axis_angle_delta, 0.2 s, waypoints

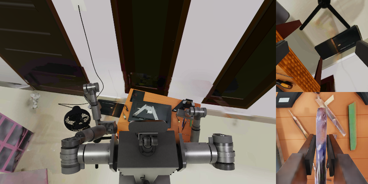R 378 -337 91, 29 -10 -95, -32 -95 0, 13. L 458 411 117, -1 -1 -100, 68 73 -2, 80. Camera -198 27 1380, 54 2 -84, 0 -100 -2

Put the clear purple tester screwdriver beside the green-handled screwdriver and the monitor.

right position: 1.3 2.7 0.1; rotation: 0.32 -0.15 0.94 4.1; gripper: 0.6
left position: 0.0 0.0 0.0
